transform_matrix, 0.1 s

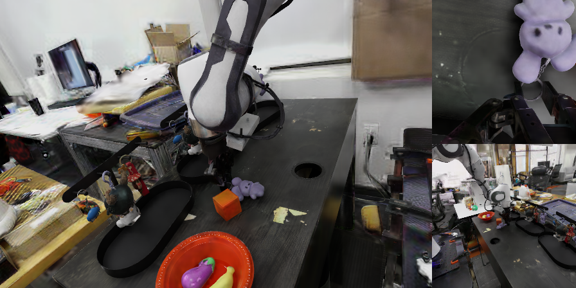R 593 84 20, -1 0 -100, -11 99 0, 29. Camera 243 539 449, 54 -70 -46, -84 -50 -22
matrix: -0.994 -0.110 -0.009 0.593 -0.110 0.994 0.000 0.084 0.009 0.001 -1.000 0.020; gripper: 0.029

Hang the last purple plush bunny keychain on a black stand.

matrix: -0.994 -0.111 -0.004 0.593 -0.111 0.994 0.001 0.083 0.004 0.001 -1.000 0.021; gripper: 0.000
